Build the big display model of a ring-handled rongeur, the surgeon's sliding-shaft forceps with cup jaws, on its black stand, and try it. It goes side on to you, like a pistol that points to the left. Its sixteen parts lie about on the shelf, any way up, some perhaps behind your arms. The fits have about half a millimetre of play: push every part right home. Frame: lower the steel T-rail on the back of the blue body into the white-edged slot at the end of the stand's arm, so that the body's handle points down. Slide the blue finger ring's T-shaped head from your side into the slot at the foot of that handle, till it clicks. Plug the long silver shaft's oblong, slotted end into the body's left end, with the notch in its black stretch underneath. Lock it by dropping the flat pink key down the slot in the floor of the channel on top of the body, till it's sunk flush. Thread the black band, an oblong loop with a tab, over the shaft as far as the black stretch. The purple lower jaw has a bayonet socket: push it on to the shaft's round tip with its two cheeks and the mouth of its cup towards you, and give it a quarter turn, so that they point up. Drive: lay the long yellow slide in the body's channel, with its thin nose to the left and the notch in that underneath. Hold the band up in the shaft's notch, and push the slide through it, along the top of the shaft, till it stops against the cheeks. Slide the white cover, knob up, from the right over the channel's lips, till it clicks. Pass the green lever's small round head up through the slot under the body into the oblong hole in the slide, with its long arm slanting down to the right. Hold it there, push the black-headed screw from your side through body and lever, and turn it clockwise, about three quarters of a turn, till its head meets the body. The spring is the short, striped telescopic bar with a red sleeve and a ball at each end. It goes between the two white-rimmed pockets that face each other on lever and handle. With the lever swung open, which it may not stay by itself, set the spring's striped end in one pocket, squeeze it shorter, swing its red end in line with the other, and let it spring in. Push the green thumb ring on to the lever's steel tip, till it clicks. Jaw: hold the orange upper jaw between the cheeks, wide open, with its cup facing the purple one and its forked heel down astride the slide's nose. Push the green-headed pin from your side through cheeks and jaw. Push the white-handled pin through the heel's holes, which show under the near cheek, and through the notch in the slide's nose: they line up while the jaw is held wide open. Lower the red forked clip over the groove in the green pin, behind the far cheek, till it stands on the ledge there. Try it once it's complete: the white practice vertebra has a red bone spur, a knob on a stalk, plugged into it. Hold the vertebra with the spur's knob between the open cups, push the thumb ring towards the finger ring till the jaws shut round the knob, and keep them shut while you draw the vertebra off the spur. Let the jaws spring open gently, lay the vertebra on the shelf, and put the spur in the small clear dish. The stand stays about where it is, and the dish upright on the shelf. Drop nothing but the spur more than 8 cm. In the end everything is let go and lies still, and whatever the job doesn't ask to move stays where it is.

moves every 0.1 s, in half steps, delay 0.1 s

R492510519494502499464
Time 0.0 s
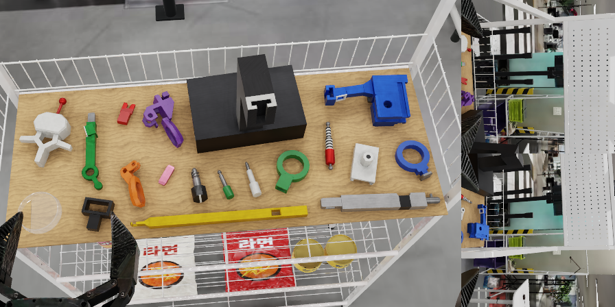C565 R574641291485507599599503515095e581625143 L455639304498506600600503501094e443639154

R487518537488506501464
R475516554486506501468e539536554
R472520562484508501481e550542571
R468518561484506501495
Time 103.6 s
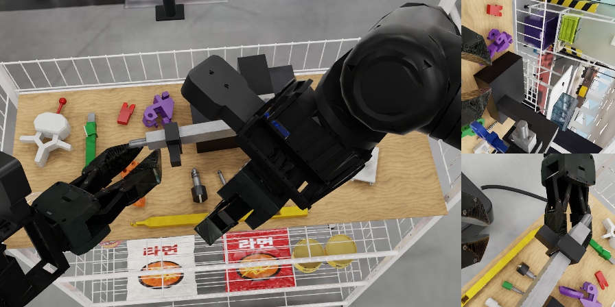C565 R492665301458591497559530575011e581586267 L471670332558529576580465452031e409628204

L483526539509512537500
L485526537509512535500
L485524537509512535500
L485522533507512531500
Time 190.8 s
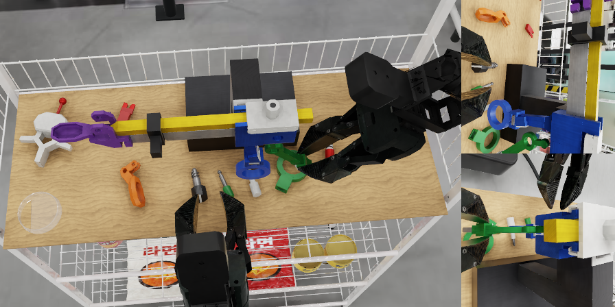C565 R524677328436577498494499600018e598583263 L492676316494543590599494510029e442646191

L492532497507492507500
L496526496504494504500
L496524496504494504500e497498512
L496518498504494502500e493498515
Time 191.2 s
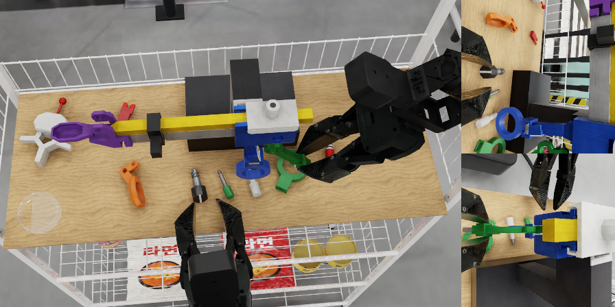C565 R524677328436577497494499600018e598583263 L490682316485538591599498517029e444646191

L496518500504496504500
L496516500504496504500
L496518498504496504500
L498512498
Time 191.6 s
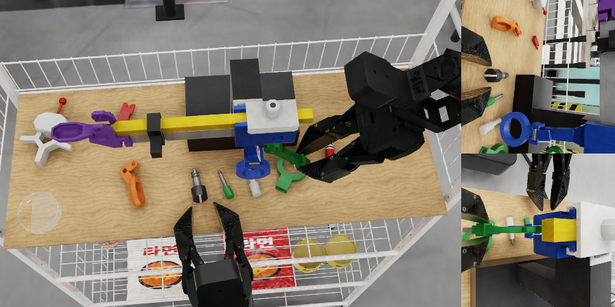C565 R524677328436577497494499600018e598583263 L489685316481535592598500520029e444646193

L500508498e491498513
Le489496515
hold
hold
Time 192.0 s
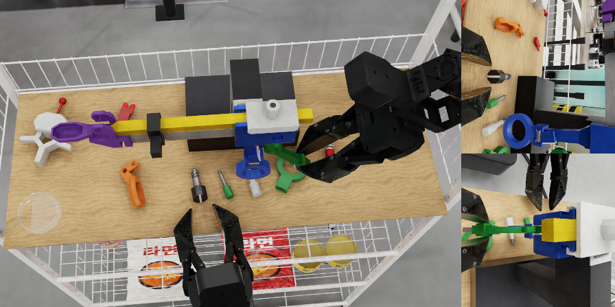C565 R524677328436577497494499600018e598583263 L489687315480534592598500521029e444646195

hold
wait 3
L497504514
L494508524
L494506526502498498500
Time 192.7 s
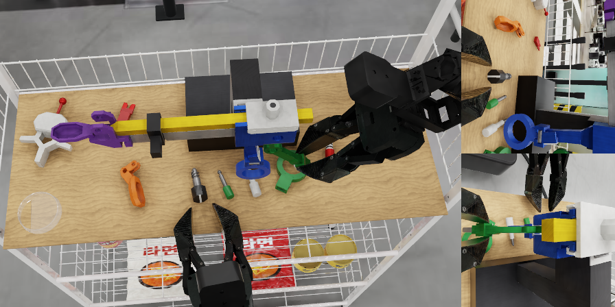C565 R524677328436577497494499600018e598583263 L488687317480534592598500521029e444646196

L496504520
L497506516e492494525
L497504516e487492529
L497502516
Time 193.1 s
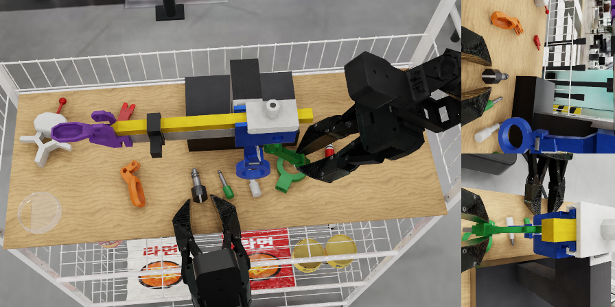C565 R524677328436577497494499600018e598583263 L487689320480534592598499522029e444645199

L499504514
L499504512
L499502508500500500470
L500500504500500500470e495498510
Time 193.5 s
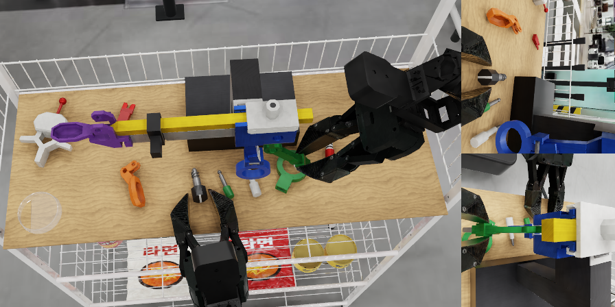C565 R524677328436577497494499600018e598583263 L487690323480533592598500522026e444645202

L502498502500500500478e495498508
L500498502502500500479
L500498500502500500479
L502500500
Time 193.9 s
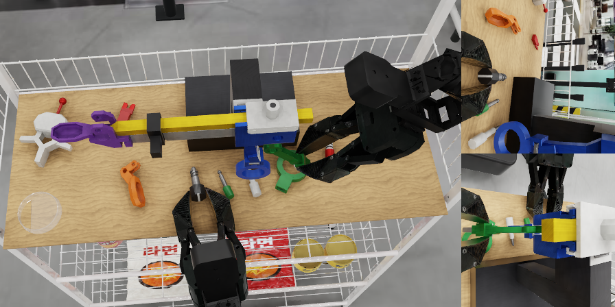C565 R524677328436577497494499600018e598583263 L486690323479533592598500522021e443644203

hold
hold
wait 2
R502496500498500498490 L502478496
R504490500 L503458492
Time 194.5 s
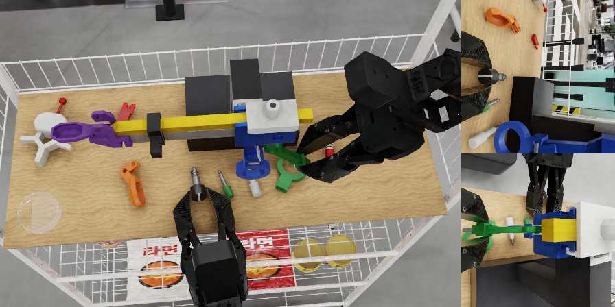C565 R524677328436577497494499600018e598583263 L487689323480533592598500522021e443644202

R504490502 L505444486505502484490
R502494500 L506446480509502471490
R504500500 L504458476511500465490
R504500500 L506464478513500463490
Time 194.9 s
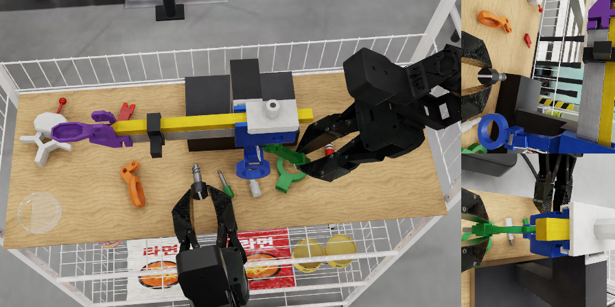C565 R524676328436577497494500600018e598582263 L488680320485531594597486520021e439644199

R506500501 L504470478511502463490e483500466
R506500503 L502470478511502463490e483500468
L504468478513500463490
L504472476511500463490
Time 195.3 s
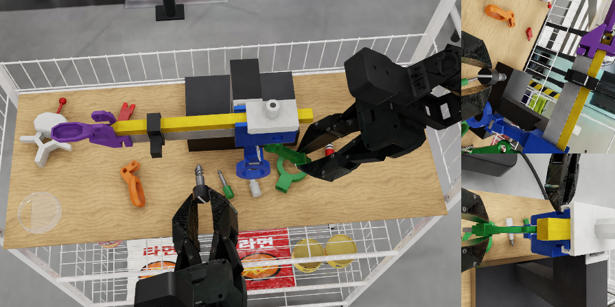C565 R524676328436577497494500600018e598582263 L489674316493527596591462517021e436644193

L502470478511500463490
L502468480513500463490
L502470478511500463490
L504470478511502463490
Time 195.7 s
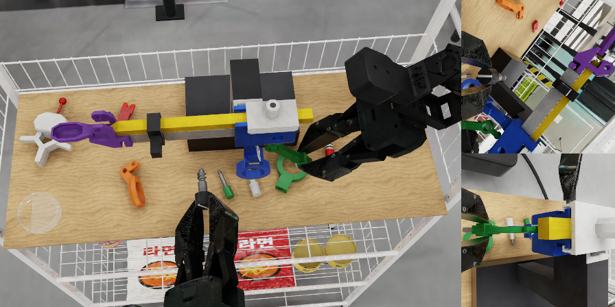C565 R524676328436577497494500600018e598582263 L491667311501518598575435511021e437645185

L506468480511502463490
L508470483511500463490
L515468487509500463490
L521470490507500462490
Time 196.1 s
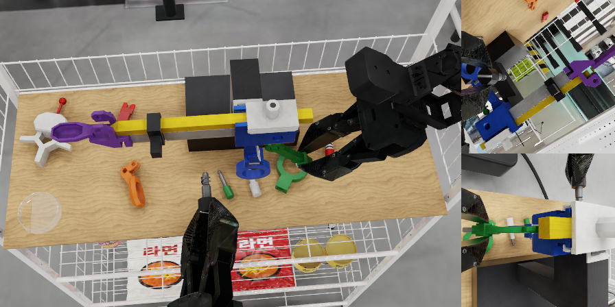C565 R524676328436577497494500600018e598582263 L493661308505510599558419505021e439645180

L533468495506502460490
L542470500504502460490e527506508
L551468509503502462490e532506521
L557468515503502466490
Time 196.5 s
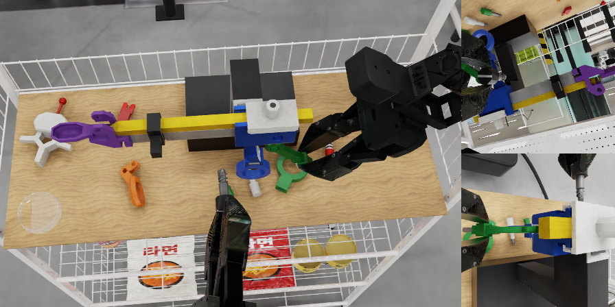C565 R524676328436577497494500600018e598582263 L498656307508504600533406501021e444646178

L539480511500502478490
L529486511500502482490
L527486510500502482490e510502527
L529484511499502484490e507502531
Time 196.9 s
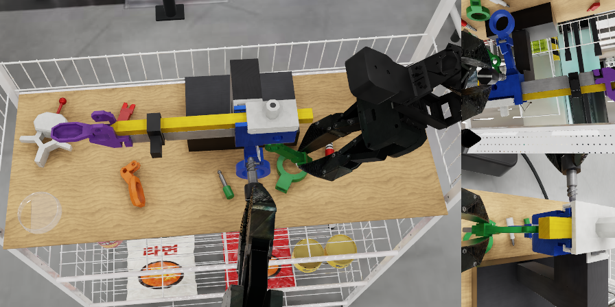C565 R524676328436577497494500600018e598582263 L508651309510502599512401501021e451647182

L523488508501502490490
L518490506501500490490
L514494505501500492490
L514494505501500492490e496500526
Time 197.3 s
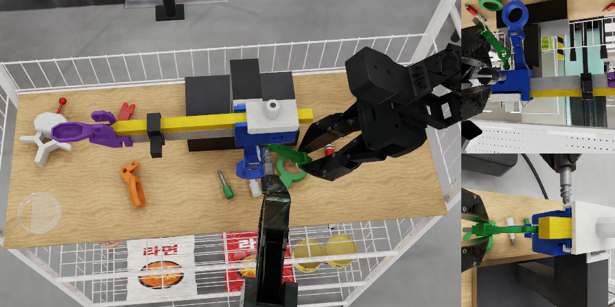C565 R524676328436577497494500600018e598582263 L512649311511501599504400500021e453647185

L514494505499500492490e491500531
L516490505501502494490
L514494503501502494490
L506496503
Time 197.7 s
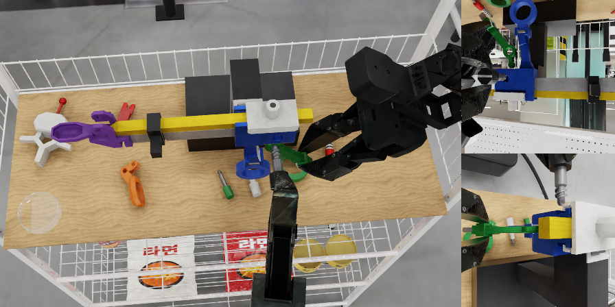C565 R524676328436577497494500600018e598582263 L515648311511501599499400501021e453647189

Le495500512
Le493500511
hold
hold
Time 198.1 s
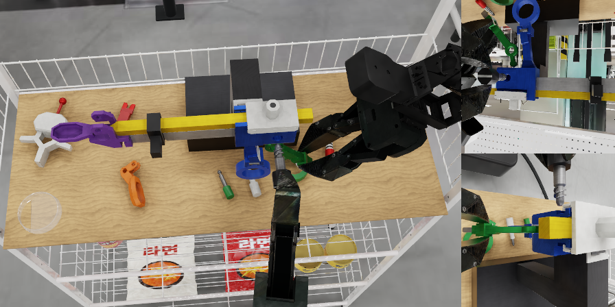C565 R524676328436577497494500600018e598582263 L515648312511500599498400501021e453647190

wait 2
R500496498500498498490
R500492498498496496490
R498490500
R496490502
